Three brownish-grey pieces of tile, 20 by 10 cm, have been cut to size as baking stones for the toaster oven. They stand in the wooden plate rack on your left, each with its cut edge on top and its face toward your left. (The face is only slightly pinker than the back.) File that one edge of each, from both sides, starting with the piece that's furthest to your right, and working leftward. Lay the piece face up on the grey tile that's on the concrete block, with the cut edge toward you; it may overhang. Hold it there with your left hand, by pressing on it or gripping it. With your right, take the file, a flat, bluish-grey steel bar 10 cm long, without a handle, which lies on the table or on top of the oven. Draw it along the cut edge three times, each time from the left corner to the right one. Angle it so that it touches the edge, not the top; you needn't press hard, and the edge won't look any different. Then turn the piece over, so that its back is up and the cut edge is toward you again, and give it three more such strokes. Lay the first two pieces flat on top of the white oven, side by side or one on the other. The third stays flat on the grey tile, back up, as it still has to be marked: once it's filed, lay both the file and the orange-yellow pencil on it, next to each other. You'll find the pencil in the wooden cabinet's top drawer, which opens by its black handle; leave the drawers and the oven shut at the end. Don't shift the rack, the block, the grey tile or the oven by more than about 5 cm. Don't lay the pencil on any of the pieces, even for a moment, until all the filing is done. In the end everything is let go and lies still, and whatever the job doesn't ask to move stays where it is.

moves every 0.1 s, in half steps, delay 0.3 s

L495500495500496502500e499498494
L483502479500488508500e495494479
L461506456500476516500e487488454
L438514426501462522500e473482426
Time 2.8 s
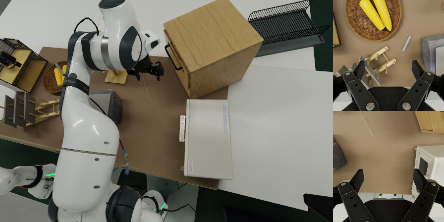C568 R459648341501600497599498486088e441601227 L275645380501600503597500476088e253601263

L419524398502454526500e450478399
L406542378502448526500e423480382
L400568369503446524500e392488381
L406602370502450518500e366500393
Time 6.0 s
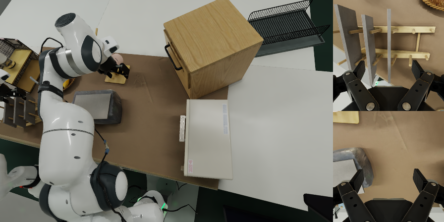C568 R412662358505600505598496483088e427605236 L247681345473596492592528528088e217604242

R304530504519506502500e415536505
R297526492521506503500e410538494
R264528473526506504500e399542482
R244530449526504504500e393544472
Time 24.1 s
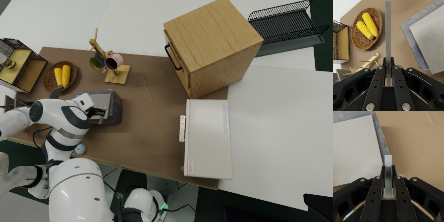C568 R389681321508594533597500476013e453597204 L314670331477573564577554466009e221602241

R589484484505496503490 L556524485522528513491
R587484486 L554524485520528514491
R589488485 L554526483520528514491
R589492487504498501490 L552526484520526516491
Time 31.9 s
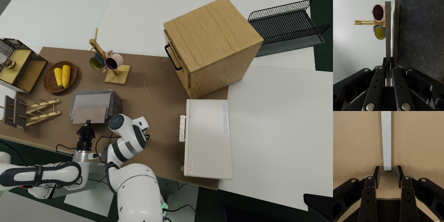C568 R429728292501600500596499474034e471602199 L358697315503500600500600500009e281604240

R500500500500500500500
hold
hold
hold
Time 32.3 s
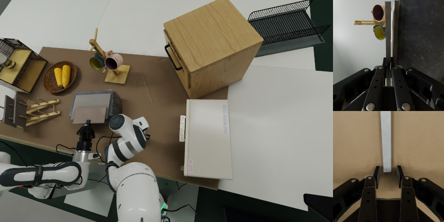C568 R429729292501600500596498474034e470601200 L358697315503500600500600500009e281604240

R500506500
R500510500
R500510500
R500510500
R500510500
R500510500
R500510500
R500510500
R500510500
R500510500
R500510500
R500510500
R500510500
R500510500
R500510500
R500504500
R500496500
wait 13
R497496505500498502500
R496496509
R496496509
R496496509
R496496509
R496496509
R496496509
R498496509
R501498506
R503500503
hold
hold
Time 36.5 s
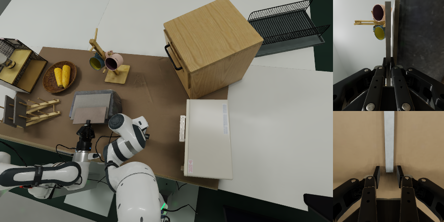C568 R429728293501600500597499475034e470601200 L358697315503500600500600500009e280604240

hold
hold
R498500500500500502466 L500498500500500500540
R498500500500500502466 L500498500500500500540
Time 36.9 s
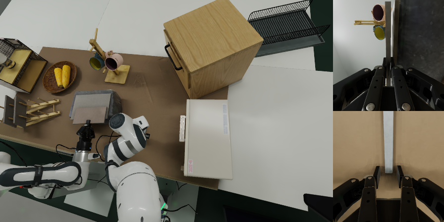C568 R429728293501600500597499475034e470601200 L358697315503500600500600500009e280604240

R500498500500500502467 L500498500500500500540
R500498500500500500483 L500498500500500500540
R500498500500500500487 L500500500500500502538
R500498500500500500487 L500502500500500502526
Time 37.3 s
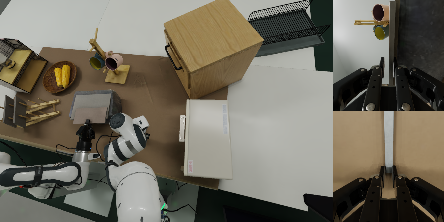C568 R429728293500600500597500475015e470601200 L358696315503500600501600500025e280604240

R500484500500500500487 L499502469498500499513
R500472500 L499500441493500496500
R500466498 L499498426492500494500
R501452494 L499486441482500484500
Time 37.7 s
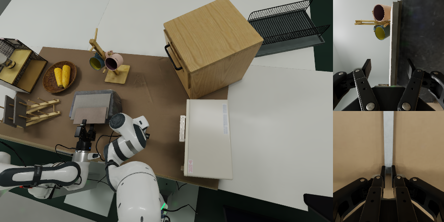C568 R429728293500600500597500475014e470601200 L358696314503501600501600499069e280603240

R504442491 L496476464473498473500
R506434488 L493470489465496465500
R507430488 L490466502460494460500
R507430488 L488468509458492459500
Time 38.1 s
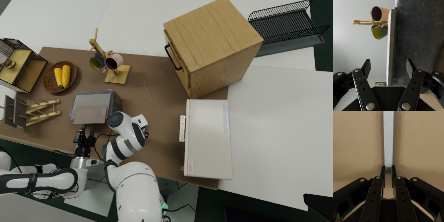C568 R428725295500600500597500475014e471602199 L359696306503506600505600493070e277602238

R509430488 L486472511457488457500
R509430488 L488478511458486459500
R509430488 L490482511458484460500
R511430487 L493486512458480460500
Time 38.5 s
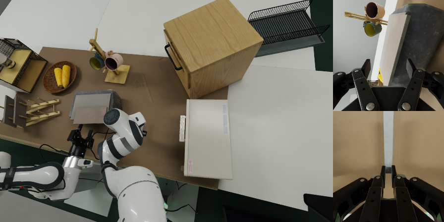C568 R428717295500600500597500475014e474603195 L359691305503525597523594475070e265599239

R511432487 L495488515458478462500
R510432489 L500488518461476464500
R508432492500500498490 L503488522461476464500
R506434499500496498490 L506490525461474466500
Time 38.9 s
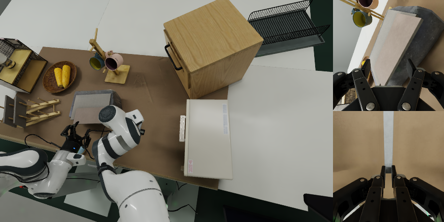C568 R427708295499600500597501475014e477605192 L357688306502545589542581459070e253597240

R503436503499494496490 L506492527460474468500
R496442511497492497490 L505494530460472470500
R490448517497490497490 L505494530461472472500
R483456524497486495490 L505496532461470474500
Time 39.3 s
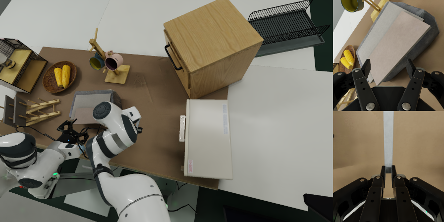C568 R426699296498600501597502477014e478606190 L356686308501564576563559449070e247597242

R482462529497486495490 L506498534461470474500
R479470532496484493490 L506500536462470476500
R477474534496484493490 L507500537462468478500
R471480527498486492490 L505502538462466480500
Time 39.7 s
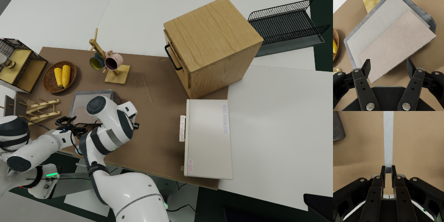C568 R423693299497600502598503483014e477605192 L355686311501578563576540449070e244597243

R468484520500488492490 L507502539463466484500
R463488509504490493490 L510506541464464486500
R461492501507492494490 L510508545463462490500
R459496491509494496490 L510510545464460494500
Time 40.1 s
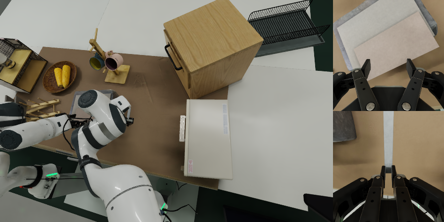C568 R417690304497600502600503491014e474603197 L354686314502589545588520456070e244598245

R458500485511496495490 L508510545463460498500
R458508477514500497490 L506510544464460502500
R460512470514502497490 L506510544462460505500
R464514467516504496490 L506522544464462506500
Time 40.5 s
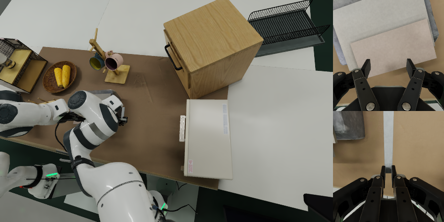C568 R410689304499600505600501498014e472602199 L354686318505596526596503471070e247598247

R467512465518506496490 L506534542467466508500
R471510464518506498490 L508548533479476509500
R473510463518506498490 L508556525488486511500
R475508465518506500490 L508552515496494509500
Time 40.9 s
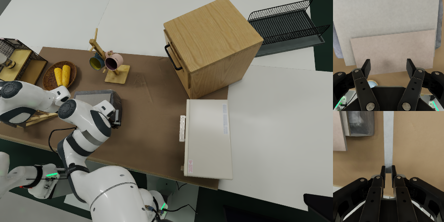C568 R402690300499600509600501500014e471602198 L353687322505600507599496490070e254598250

R475508465520506499490 L507544513498498509500
R478508466518506500490 L508534515
R483506469518506498490 L508528517
R490506476516506498490 L508524517
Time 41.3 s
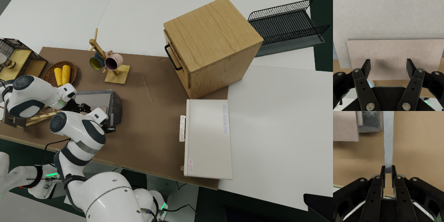C568 R395692296500599514600500500014e471602197 L353693324502600500600498497070e260599251

R500502484514506499490 L508520517
R504500489512506499490 L506520517
R504500491512506499490 L506520515
R504500489512506499490 L506520515
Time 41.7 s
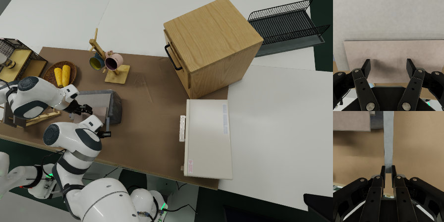C568 R389694291500598519600500500014e471602195 L353696324501600499600499497070e262599251

R501500487512504499490 L506522515
R501500487512504499490 L504522516
R504500491512506499490 L504522516
R509498494510506500490 L503522514
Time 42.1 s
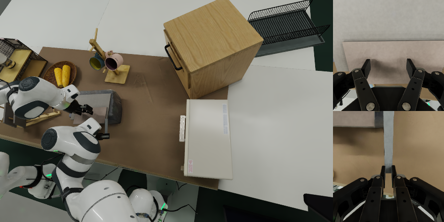C568 R387695290500598521600500500014e471602194 L354696324501600500600499497070e263599251

R514496497510506498490 L503520514
R516496498510506498490 L503518514
R516496500508506498490 L503518514
R516496500508506498490 L503518514
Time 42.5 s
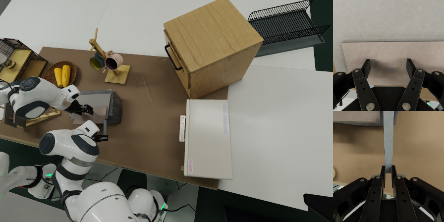C568 R386695288500597523600500500014e471602194 L354697324501600500600499497070e263599252

R514496499506504501490 L503516512
R508496498 L502510508
R503498497 L501506506
L501506506
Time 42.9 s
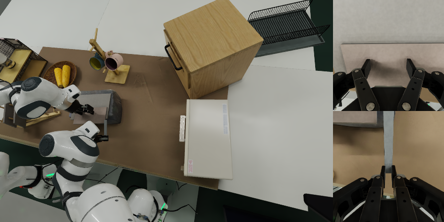C568 R387695288501597525600500499014e471602193 L354698325501600500600499497070e264600252

L501506506
L501506506
L501506506
L501506506
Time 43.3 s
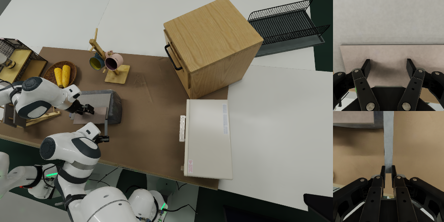C568 R388694288500596527600500498014e473603191 L354698325501600500600499498071e264600252

L501506506
L501506506
L501506506
L501506506
R470504503 L501506506
R439506504 L501506506
R418506503 L501506504
R402504502 L501506504
R393502506500502498490 L501506504
R389500509 L501506504
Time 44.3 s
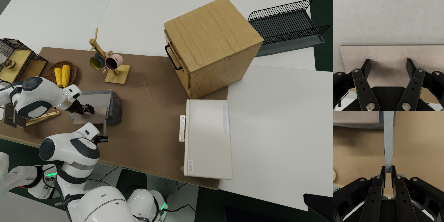C568 R384695288499596528600501498014e471602192 L354698325501600500600499498071e265600252

R416500509 L501506504
R416504509503504497490 L501506504
R412504508508504498490 L501506504
R401506507510504500490 L501506504
